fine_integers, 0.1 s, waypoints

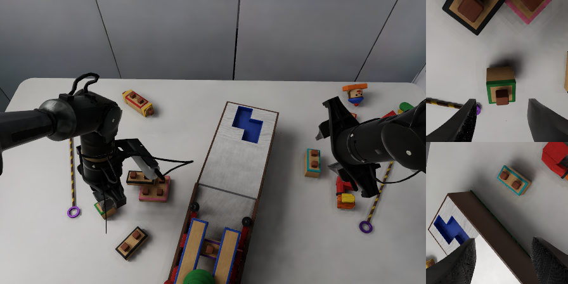R 285 -205 197, 48 9 -87, -80 -37 -48, 50. L 254 242 67, -18 20 -96, -75 -66 1, 46. Camera -35 5 665, 58 1 -81, 1 -100 0
28496,-20504,19730,-22863,15119,-5213,4983,25445,24237,6698,-27482,12344,3821,4569

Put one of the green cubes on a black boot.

28519,-20453,19706,-22755,15036,-5290,4938,25653,24126,6780,-27335,12493,3774,4579
